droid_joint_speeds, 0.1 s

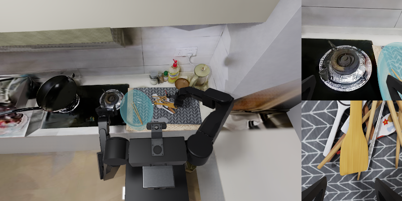R joints -76 38 106 -78 -66 32 49, 464 -187 90, 3 17 -99, 98 -19 0, 65. L joints -7 -18 18 118 26 -5 -46, 401 347 199, 93 1 -37, 2 -100 3, 100. Camera -171 23 1298, 48 0 -88, -3 -100 -2

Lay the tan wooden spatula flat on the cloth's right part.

[0.04, -0.02, 0.02, 0.05, 0.07, 0.00, -0.09, 0.34, 0.00, 0.00, 0.00, 0.00, 0.00, 0.00, 0.00, 0.01]
